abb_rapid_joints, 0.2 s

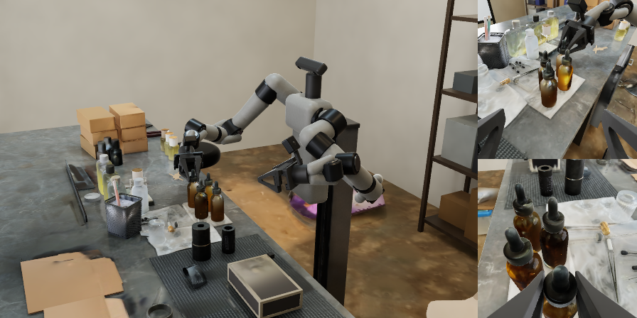R joints -36 13 -33 -102 19 40 -49, 555 154 105, 10 90 -42, 99 -11 0, 27. L joints 23 52 75 -116 49 39 -92, 400 409 189, 59 -78 -22, -80 -60 0, 89. Torso joints 709. Base. Camera 1011 1698 758, -35 -87 -34, -93 37 0
T_ROB_R: MoveAbsJ [-36.0,12.8,-32.8,-101.7,18.7,40.2,-48.8], vmax, fine, tool0;
T_ROB_R: g_MoveTo 27.5;
T_ROB_L: MoveAbsJ [23.0,52.2,74.8,-115.8,49.4,38.8,-92.1], vmax, fine, tool0;
T_ROB_L: g_MoveTo 88.5;
Set_torso [708.6];
Set_base [0.0,0.0,0.0];

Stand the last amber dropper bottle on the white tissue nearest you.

T_ROB_R: MoveAbsJ [-36.0,12.9,-33.0,-101.1,18.4,39.9,-49.2], vmax, fine, tool0;
T_ROB_R: g_MoveTo 14.7;
T_ROB_L: g_MoveTo 90.0;
